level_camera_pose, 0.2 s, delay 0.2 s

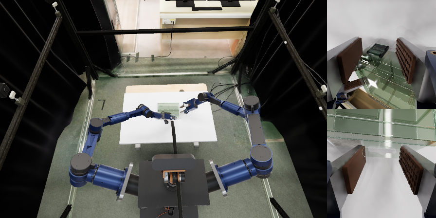R 155 1337 749, -55 83 13, -2 -17 99, 39. L 76 1329 655, 57 78 26, -82 54 18, 40. Camera 1370, 0 87 49, 100 0 0
R539834437445583513498483599039 L519832414557578526418554518040

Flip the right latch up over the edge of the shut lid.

R538834437445583513497483599000 L521834415557578526418554518040
